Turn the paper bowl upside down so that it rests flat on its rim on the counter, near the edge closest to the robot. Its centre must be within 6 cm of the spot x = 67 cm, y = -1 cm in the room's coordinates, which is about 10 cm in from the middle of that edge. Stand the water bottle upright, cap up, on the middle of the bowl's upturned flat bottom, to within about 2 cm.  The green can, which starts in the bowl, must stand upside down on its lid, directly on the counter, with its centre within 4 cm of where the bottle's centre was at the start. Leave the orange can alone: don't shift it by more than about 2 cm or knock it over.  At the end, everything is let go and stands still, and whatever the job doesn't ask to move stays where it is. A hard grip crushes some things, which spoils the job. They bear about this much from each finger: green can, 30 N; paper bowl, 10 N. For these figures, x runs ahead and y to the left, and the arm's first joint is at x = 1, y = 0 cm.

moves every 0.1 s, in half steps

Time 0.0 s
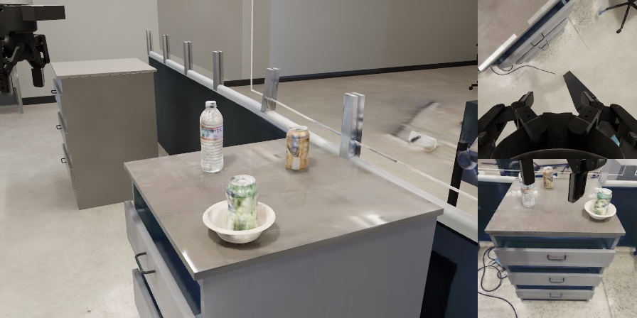C520 R395549469497600499477498403085

R553522485503490484500
R606544472503480466500
R655566458506470451500
R686582449505464441500
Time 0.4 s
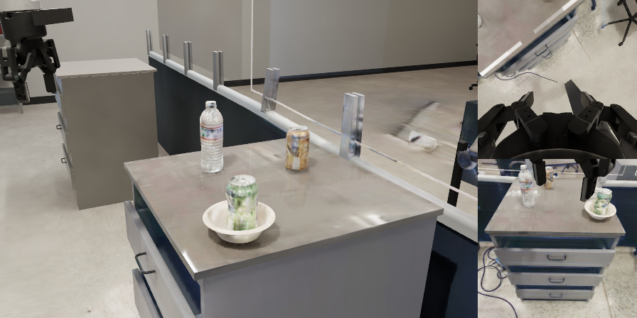C520 R406553466509600501484502401085

R702588443506460435500
R709592441506460433500
R711594440506458431500
R711594440506458431500
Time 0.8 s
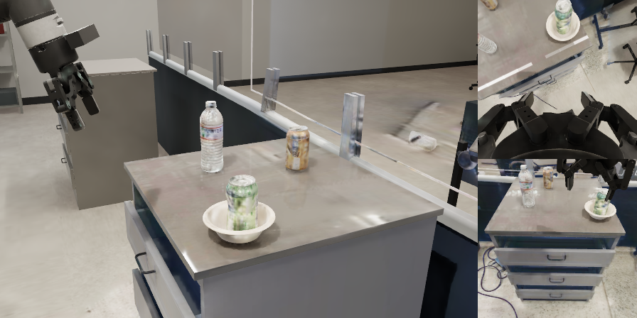C520 R428562461533594506499507400085

R711594440506458431500
R709594441506458431500
R707592441506460431500
R705594441506460431500
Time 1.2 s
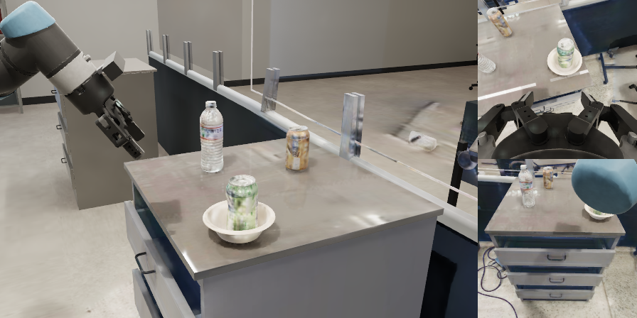C520 R458574453559579518521507402085

R686588449504464437500
R667582457503468445500
R624564471502476460500
R587550482502484474500
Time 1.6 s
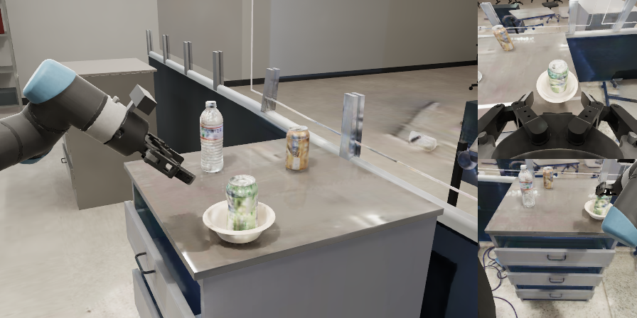C520 R479583448573563528535502406085

R551532491501490486500
R528520495501494492500
R514512497
R506508497
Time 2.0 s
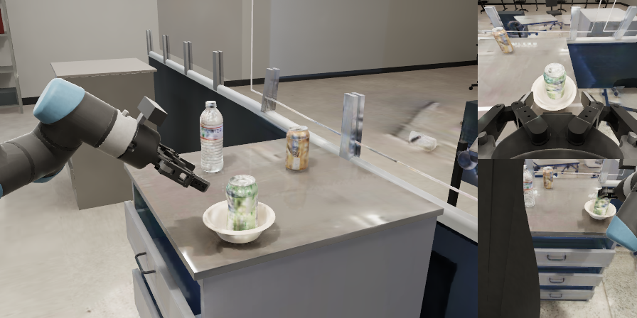C520 R484586447575559531538500408085

R502506500
R500506500
R500504500
hold
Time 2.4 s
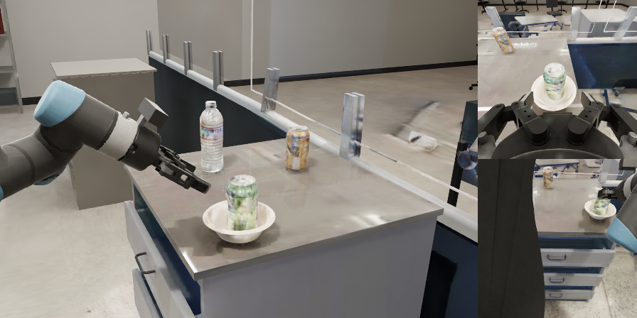C520 R484586447575558531539500408085

hold
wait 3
R536520521506500481500
R574540543515500463500
R606556559518500458500
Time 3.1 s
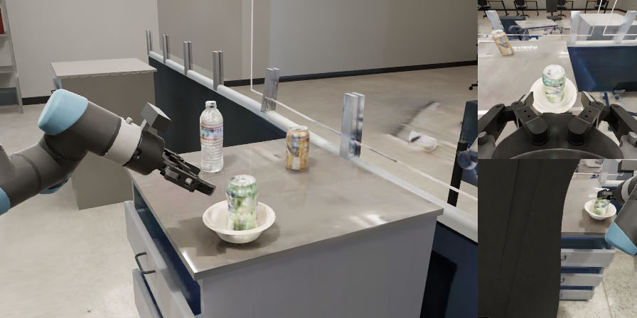C520 R488588448578553532538500408085

R625564569518500458500
R618562565513500469500
R608556558508500481500
R580542545505500489500
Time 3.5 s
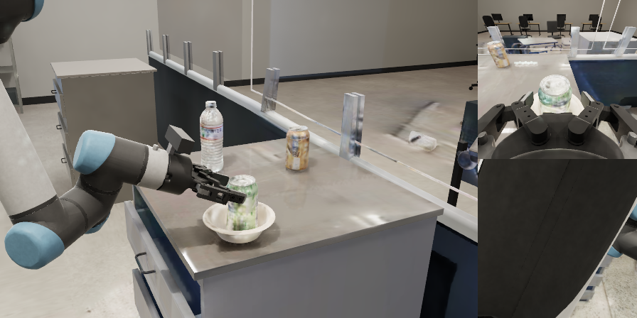C520 R502595455585539535538500408085

R559530533
R536518521502500498477
R519510514502500498477
R509506509500500500477
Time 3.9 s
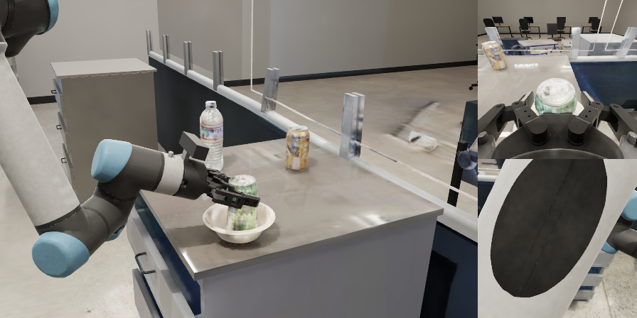C520 R508598458586538535538500408077

R505502506
R502502504500500500493
R500502504
R500470504
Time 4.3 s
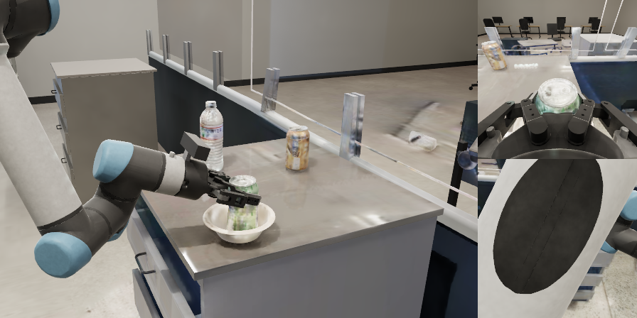C520 R508598458586538535538500408062

R500440502
R500414502
R500396500
R498410500
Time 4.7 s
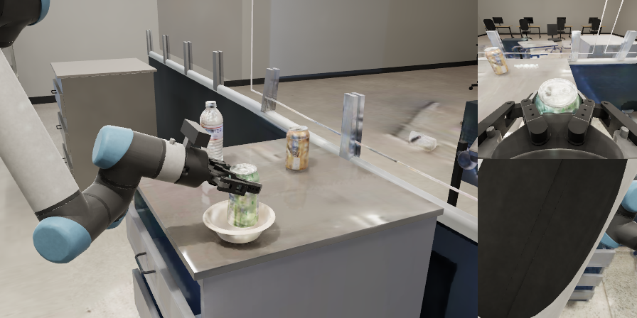C520 R508590459586538535538500408062

R498426500
R498450500
R498468500
R498480500
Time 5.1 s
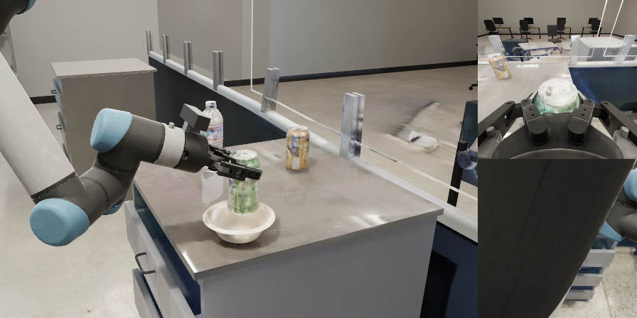C520 R508584459586538535538500408062

R498486500
R498490500
R498494500
hold
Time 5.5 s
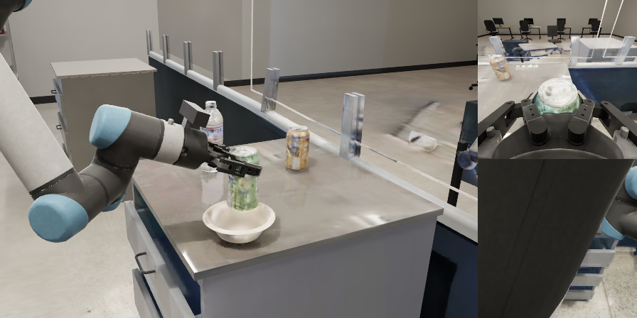C520 R508583459586538535538500408062

hold
hold
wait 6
R505500528477484512500
R509494553456468524500
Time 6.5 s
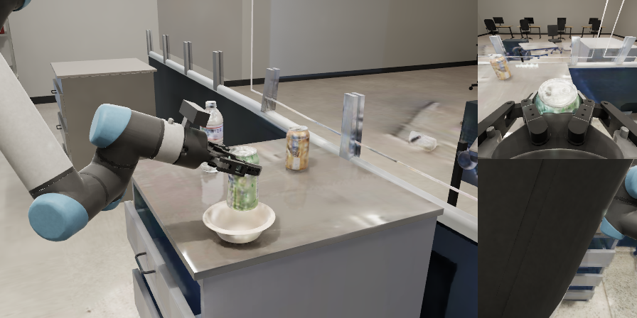C520 R508583460585540536540498408062

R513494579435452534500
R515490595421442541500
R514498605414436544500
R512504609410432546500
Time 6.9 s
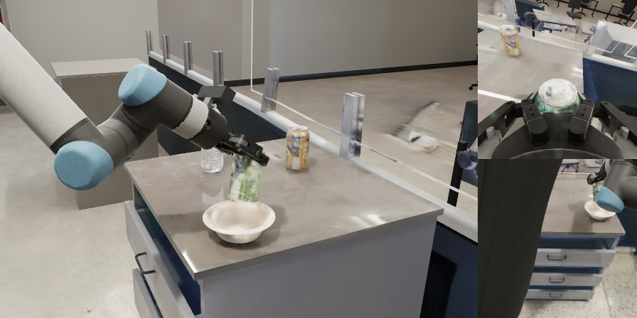C520 R511583468571560537557483419062

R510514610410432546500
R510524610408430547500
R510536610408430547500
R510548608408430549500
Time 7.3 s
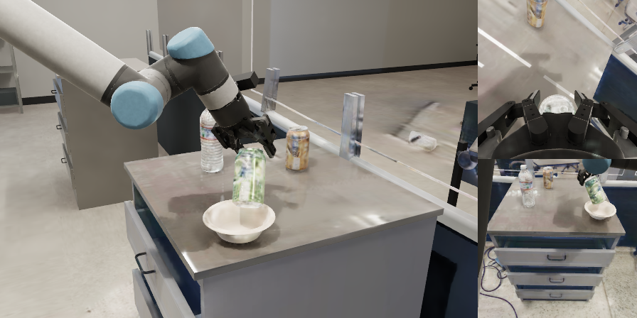C520 R513587483544587523583471452062

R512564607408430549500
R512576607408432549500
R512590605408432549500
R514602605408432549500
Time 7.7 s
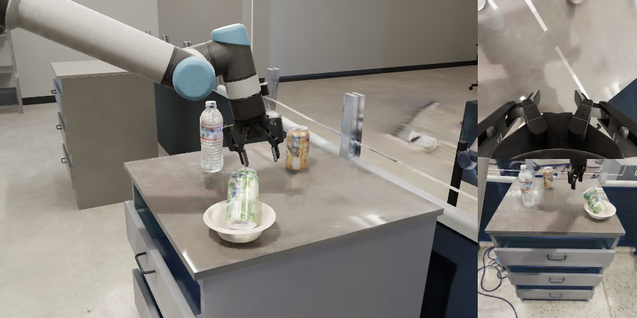C520 R515596496522597497597478488062

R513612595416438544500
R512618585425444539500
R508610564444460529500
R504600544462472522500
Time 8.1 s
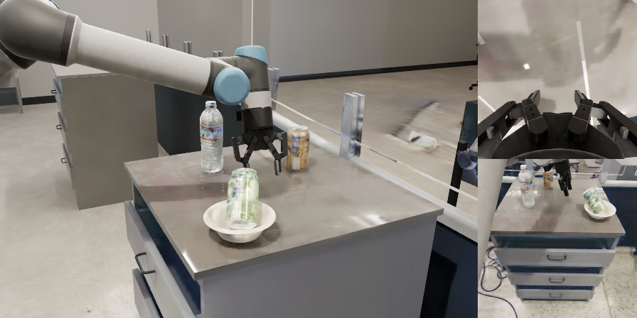C520 R516609506510595470599494515062

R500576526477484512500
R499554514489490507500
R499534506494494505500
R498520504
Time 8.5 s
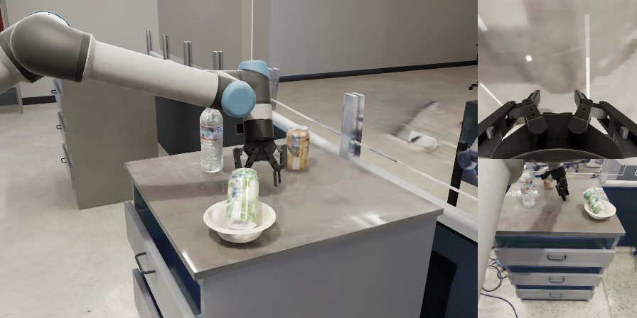C520 R517616508508593464598499521062

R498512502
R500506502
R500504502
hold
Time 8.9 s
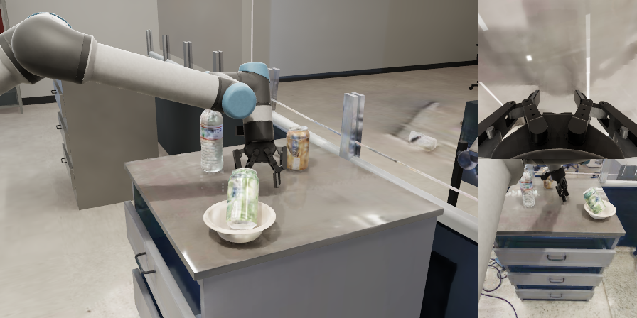C520 R517617508508593464598500521062

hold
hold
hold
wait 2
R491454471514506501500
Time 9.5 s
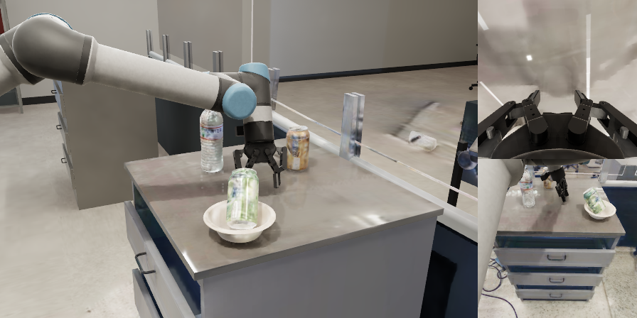C520 R516618508508593463598501522062

R481408444526512502500
R472364414542516502500
R466334393552520501500
R460326373562524502523
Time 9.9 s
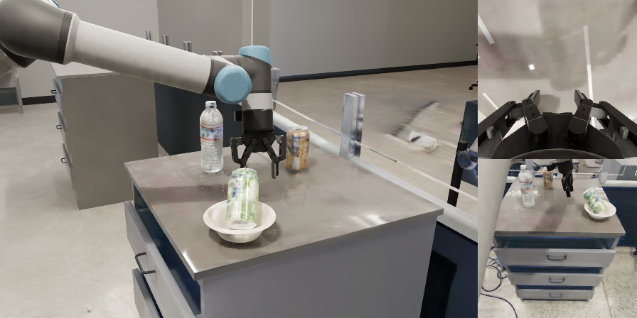C520 R514606500504597477599500516062

R457328359568526502523
R452348344577530503523
R446366332583532502522
R449404342579530503507
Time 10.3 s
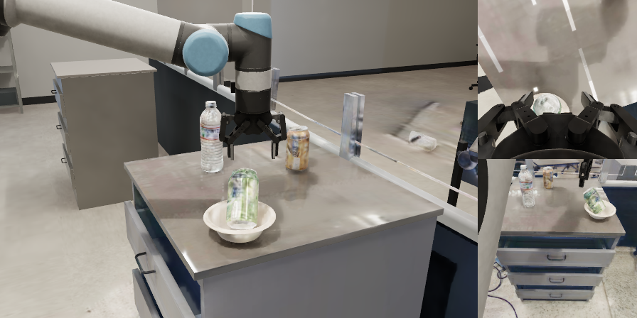C520 R508588482501600507600499504085

R455434358572528501500
R466462397552520501500
R478482430536514499500
R486488459522508498500
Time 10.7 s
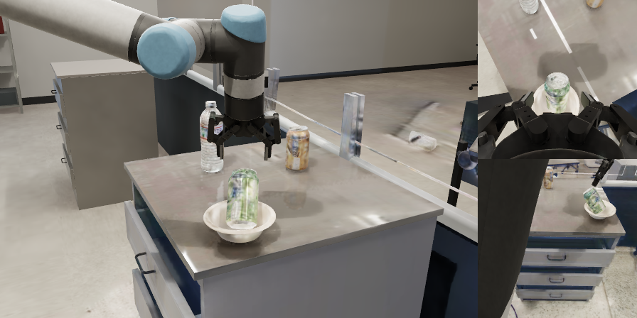C520 R504584468501595531600501494084

R494492478512506499500
R497492488506504497500
R499490494
R500490496
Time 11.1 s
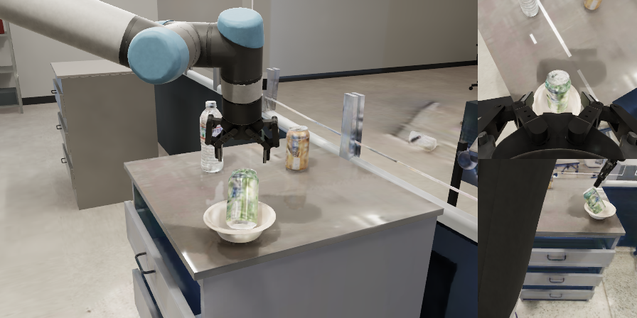C520 R503584467502594534600501493084

R500490496
R500490496
R500492498
R500496498
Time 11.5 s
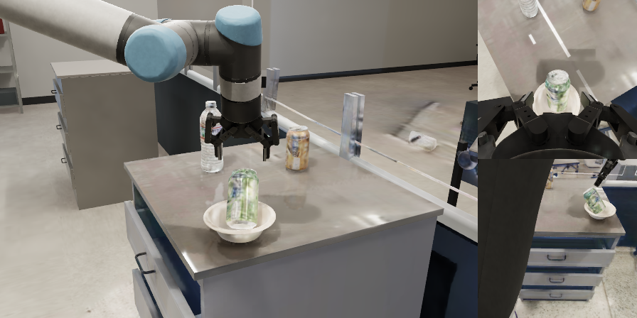C520 R503583466503594534600500492084

hold
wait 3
R501540514508502501500
R502578526514504501500
R503608538516504501500
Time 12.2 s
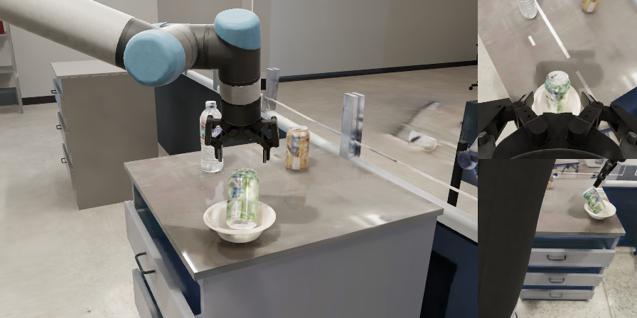C520 R503585467504593537600499491084

R504628546514504501500
R504622546510504501500
R504610544506502501500
R501586536
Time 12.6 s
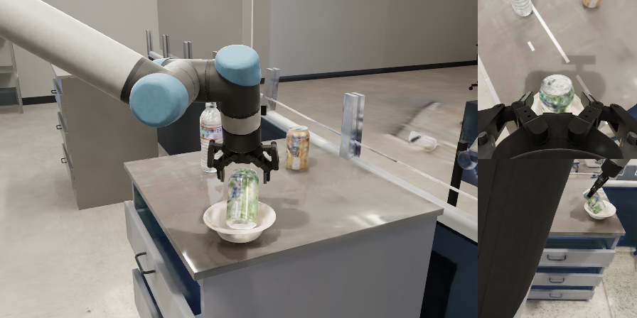C520 R504598472505591541599500490084

R501564528
R498544518502500502478
R497530512500500502478
R497520508500500502478
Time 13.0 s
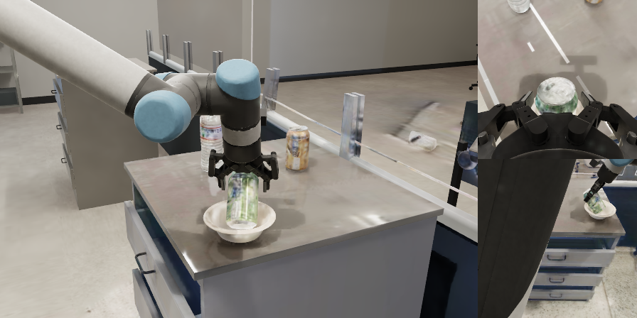C520 R504603474505591541599500489076

R499516506
R499514506500500500493
R498512504
R498480504
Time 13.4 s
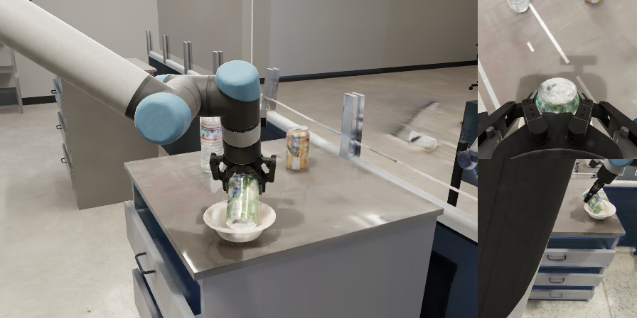C520 R504604475505591541599499489063

R496448502
R496420502
R500396500
R502404500
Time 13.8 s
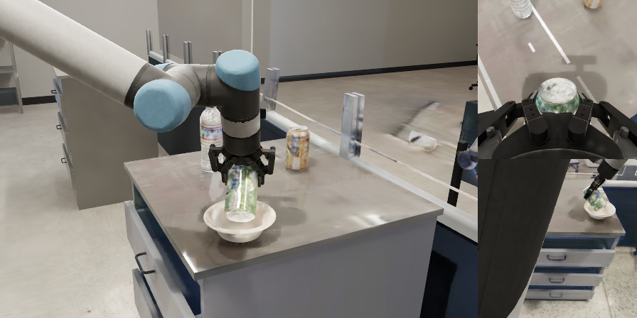C520 R504598475504591542599501489062

R502418500
R502442500
R502458500
R502470500
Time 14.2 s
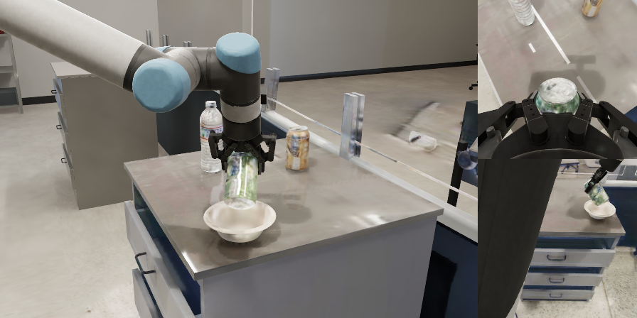C520 R504592475504591542599501489062

R502478500
R502480500
R502482500
R502484500
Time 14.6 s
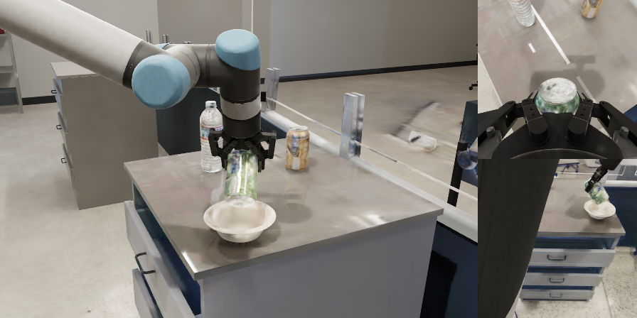C520 R504591475504591542599500489062

R502488500
R502492500
hold
hold
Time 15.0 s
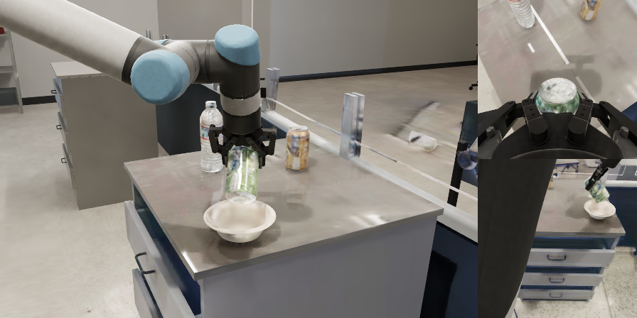C520 R504589475505591541599500489062

hold
R500504500
R500504500
R500504500
R500504500
R500504500
R500504500
R500504500
R510510525470488501500
R519516552440478498500
R532530583409468496500
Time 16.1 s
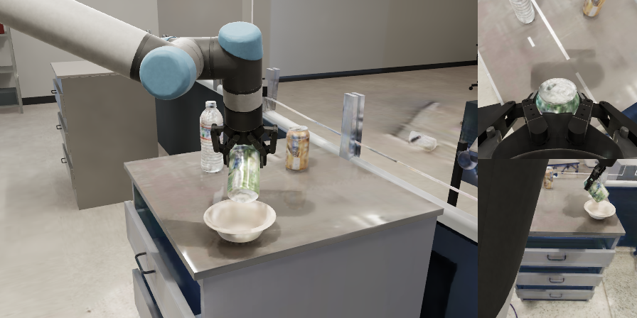C520 R505590478503595532600499493062

R540542605391462494500
R550564628387460494500
R555584644389462492500
R553606644405468493500
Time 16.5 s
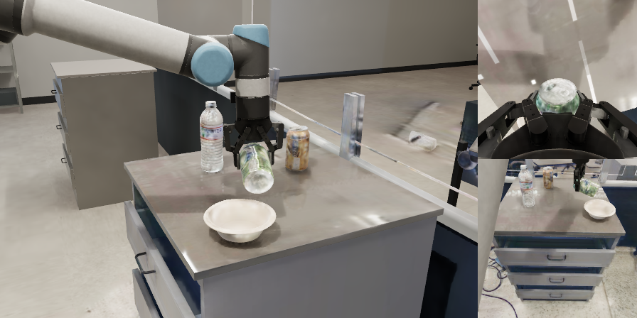C520 R510596489503600493600497509062

R549624638423474495500
R536622607447482497500
R525614576466488497500
R514588547482492498500
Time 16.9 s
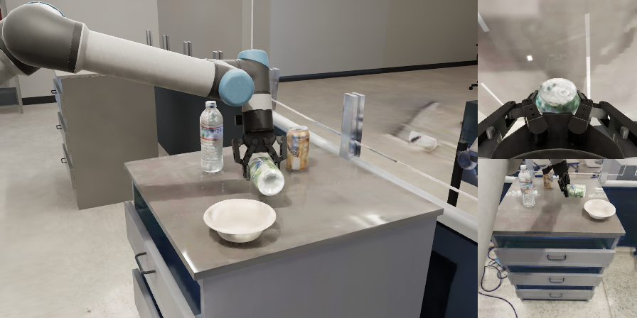C520 R516610505508593464598500520062

R506566526490496499500
R503542512
R501524506
R500514502
